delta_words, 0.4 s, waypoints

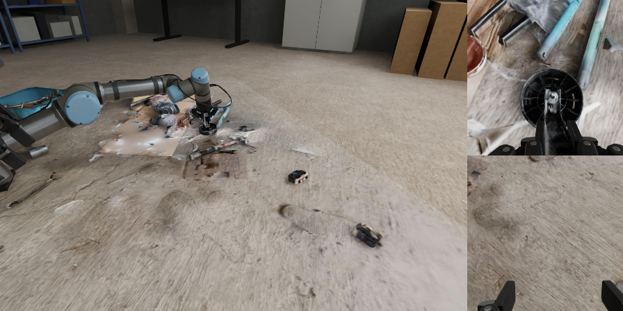R -383 264 456, 45 88 18, 40 -2 -92, 88. L -142 587 1394, 2 86 51, 98 -12 16, 26. Camera 688, 0 50 86, 100 0 0

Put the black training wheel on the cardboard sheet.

L up 4 cw 1 close 26
